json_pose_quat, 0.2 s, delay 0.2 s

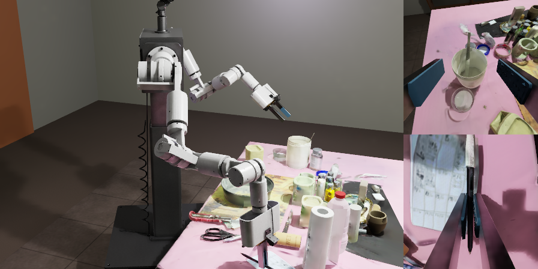R 313 -830 33, 9 -10 -99, -74 -68 0, 7. L 569 18 237, 66 -41 -63, -55 -83 -2, 70. Base. Camera 44 -2029 905, 6 94 -34, 100 -6 0
{"right": {"position": [0.313, -0.830, 0.033], "rotation": [0.026, 0.914, -0.401, 0.060], "gripper": 0.007}, "left": {"position": [0.569, 0.018, 0.237], "rotation": [0.113, 0.863, -0.265, 0.415], "gripper": 0.070}, "base": [0.000, 0.000, 0.000]}

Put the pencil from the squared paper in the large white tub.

{"right": {"position": [0.335, -0.785, 0.085], "rotation": [-0.037, 0.888, -0.453, 0.071], "gripper": 0.000}, "left": {"position": [0.573, 0.007, 0.288], "rotation": [0.106, 0.811, -0.274, 0.506], "gripper": 0.051}, "base": [0.000, 0.000, -0.001]}
